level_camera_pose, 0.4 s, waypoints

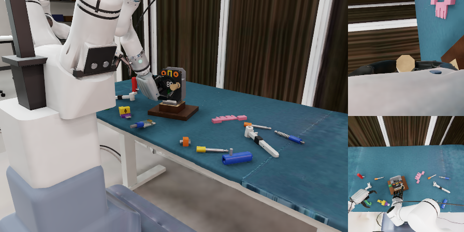R 0 247 977, 93 9 34, -11 99 3, 23, tips -9 99 119, -26 117 147, -24 69 86, -40 74 73, -55 78 62. L -234 223 1058, 22 87 -45, 90 0 44, 100, tips -10 68 142, 0 158 149, 10 72 83, 28 75 80, 45 79 71. Camera 377, 0 35 94, 100 0 0
R500562494593509534489599503023t500500500i500500500m500500500r500500500l500500500 L442556514522587455590500544100t500500500i500500500m500500500r500500500l500500500

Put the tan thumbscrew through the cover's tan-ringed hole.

R501562496594509534489599504000 L442556514522587455590500544106t500501499i500499500
